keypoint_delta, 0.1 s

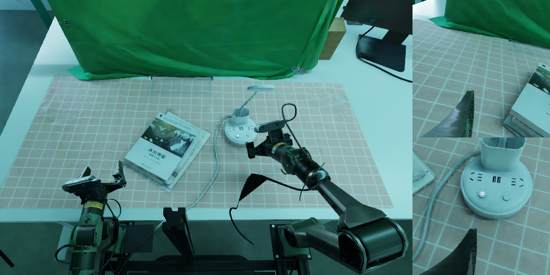R 209 763 418, -18 74 65, 96 0 27, 99. L -314 741 306, -9 23 97, 98 -18 13, 100. Camera 889, 2 87 49, 100 -2 0

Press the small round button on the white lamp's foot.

R501503497497502496506502499
